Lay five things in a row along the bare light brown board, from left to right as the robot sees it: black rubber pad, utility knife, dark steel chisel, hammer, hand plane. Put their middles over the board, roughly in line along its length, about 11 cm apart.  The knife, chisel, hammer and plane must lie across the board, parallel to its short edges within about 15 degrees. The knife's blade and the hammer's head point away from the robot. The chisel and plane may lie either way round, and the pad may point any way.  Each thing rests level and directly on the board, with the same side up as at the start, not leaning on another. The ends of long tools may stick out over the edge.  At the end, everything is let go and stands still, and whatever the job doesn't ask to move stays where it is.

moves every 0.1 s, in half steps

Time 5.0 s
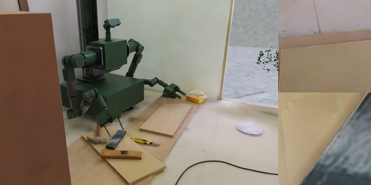C520 R465696593546582465413535466086e389693663 L597694751578535448444501417086e474689836

L502500503e502500499
R495502496 L507502510502498503500e505502497
R495502496 L515504519506494506500e512504492
R496500498 L523504530509490506500e517506489
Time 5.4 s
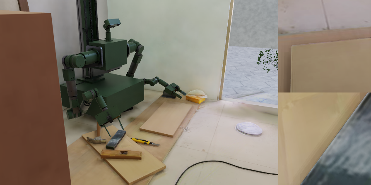C520 R465696593546582465413535466086e389693663 L599695754578539451446502416086e475689835

L525502541511490509500e522506485
L525502548512488514500e527508482
L525502555513486515500e530508480
L520500561513486515500e531508479
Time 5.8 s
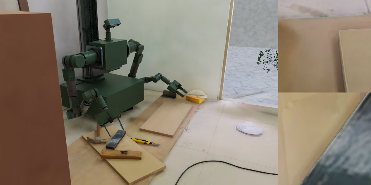C520 R465696593546582465413535466086e389693663 L604695767578551464455506411086e481691831

L512498564514488517500e533508478
L505498564515488522500e538508474
L497498563513488523500e541506472
L487496559511490524500e540504473
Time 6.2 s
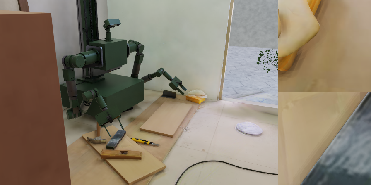C520 R465696593546582465413535466086e389693663 L605695782571567478462510408086e489692826

L478494556510492525500e541504472
L470492552510494525500e541502472
L462492547508494526500e540502473
L456490542507496524500e538500474
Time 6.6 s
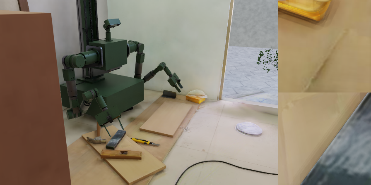C520 R465696593546582465413535466086e389693663 L597694794558581487465510407086e498693821

L453488537506498523500e534498475
L452490530503500522500e532498476
L452490522502500521500e531498479
L455490519502502518500e527498482
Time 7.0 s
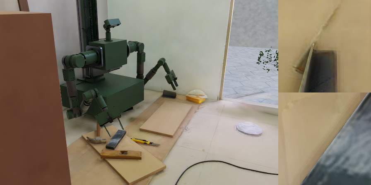C520 R465696593546582465413535466086e389693663 L587692801544589490464507407086e504692817

L460492515501502516500e522498483
L466494511501502512500e519498485
L476494504501502509500e512498489
L486498500499502506500e510498493
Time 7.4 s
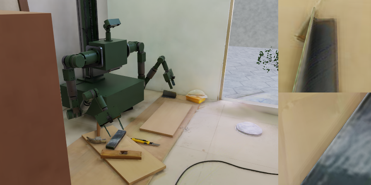C520 R465696593546582465413535466086e389693663 L581690804537593491463506407086e508692814

L496500498e502500496
hold
hold
L498500497
L498500497
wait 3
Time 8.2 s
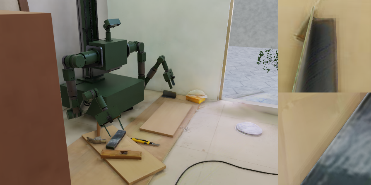C520 R465696593546582465413535466086e389693663 L580690804537593490463505407086e508692814

L497506507502506503487
L497512517504512507487
L496514522506514508480
L494516526505516511483
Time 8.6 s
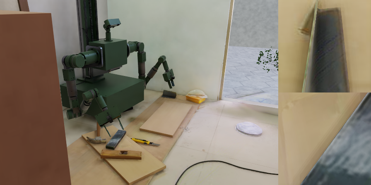C520 R465696593546582465413535466086e389693663 L579692807531595490454506411058e509691819

L492520527505516511480
L494522526506516508484e498494557
L495528521504514507488e484494559
L497534517503510505492
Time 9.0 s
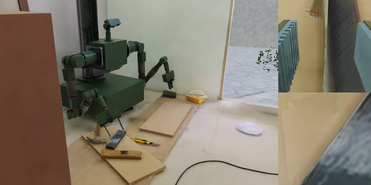C520 R465696593546582465413535466086e389693663 L578698812523597491444506417033e508690828

L497522509
L498506501
hold
hold
L501514502
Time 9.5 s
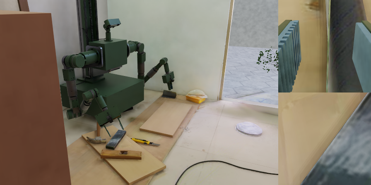C520 R465696593546582465413535466086e389693663 L578700813522597491443506418032e506690830

L499528503
L498530501
L498528501e479498522
L498526501e480498523
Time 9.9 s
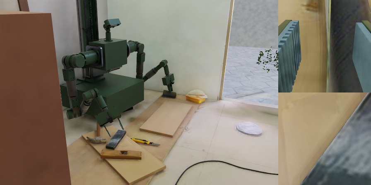C520 R465696593546582465413535466086e389693663 L578706813523597491443505418032e500691832

L498526501
L500526500
L500526500
L500514500498500501468
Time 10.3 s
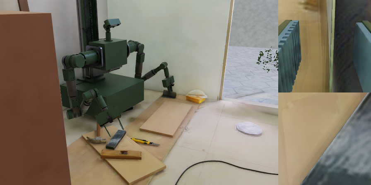C520 R465696593546582465413535466086e389693663 L578711814523597491443505418023e497690834

L500504500498500501468
L500500500500500500485
hold
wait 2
L500480500
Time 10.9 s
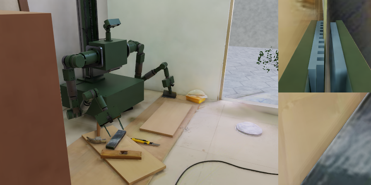C520 R465696593546582465413535466086e389693663 L578711814522597490443505418004e497690834

L500462500
L502456499
L500454500e541492518
L502472499e525492519
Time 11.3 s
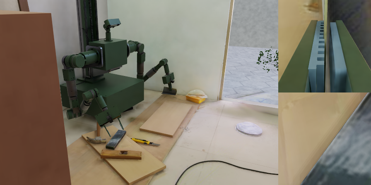C520 R465696593546582465413535466086e389693663 L578702814523597490443505418004e504690835

L501494502
hold
hold
L501496480
L500494464500504500497
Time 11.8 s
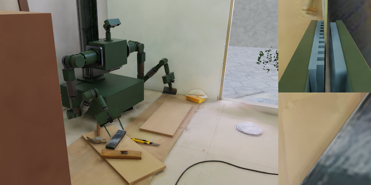C520 R465696593546582465413535466086e389693663 L578701811522597490442505419004e506689834

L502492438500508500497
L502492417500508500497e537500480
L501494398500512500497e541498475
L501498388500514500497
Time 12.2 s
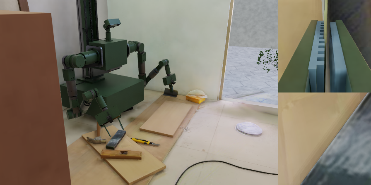C520 R465696593546582465413535466086e389693663 L578700792522597489436505423004e513690828

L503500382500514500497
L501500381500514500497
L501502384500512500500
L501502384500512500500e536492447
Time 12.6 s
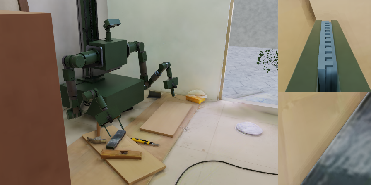C520 R465696593546582465413535466086e389693663 L578701767519597487429505430000e519690815

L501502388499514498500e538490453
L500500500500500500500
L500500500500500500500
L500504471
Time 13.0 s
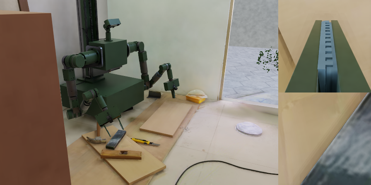C520 R465696593546582465413535466086e389693663 L578702758519597486427505432000e523689812

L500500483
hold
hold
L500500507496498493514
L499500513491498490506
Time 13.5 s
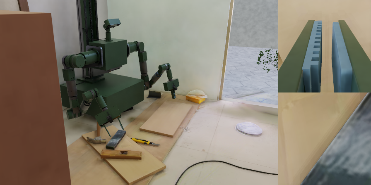C520 R465696593546582465413535466086e389693663 L578701758522596484427506432006e520689813

L497502524485496481500
L500502532479494473505
L495506542474494469515
L492506549472494466509
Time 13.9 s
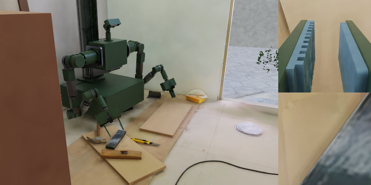C520 R465696593546582465413535466086e389693663 L578701764544584468431508428016e498690831

L484506562473492467511
L477504569473492467509
L462504583475494471511
L455504593479494476508
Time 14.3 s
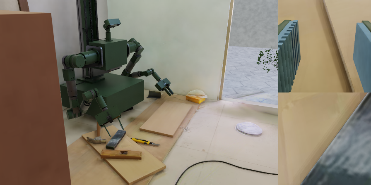C520 R465696593546582465413535466086e389693663 L574700780564563456437510423033e461677854

L445506590486494483506
L440504582491496490500
L437504574
L433506569501498502500
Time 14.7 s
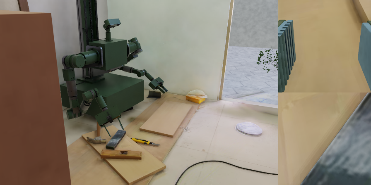C520 R465696593546582465413535466086e389693663 L561700796570555454440509421038e437654868

L433504562503498505500
L434506559504498507500
L434506559506500508500
L434504559507500507500
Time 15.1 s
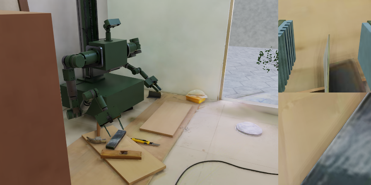C520 R465696593546582465413535466086e389693663 L547701809567560456440509420038e426633875

L446504546506500506500
L459504535
L478502517
L493502504
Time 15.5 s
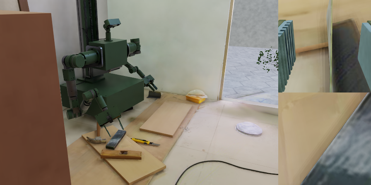C520 R465696593546582465413535466086e389693663 L540702815566562457440509421038e423621877

hold
hold
L497516502499498503500
L493530504
L495534503500500500494
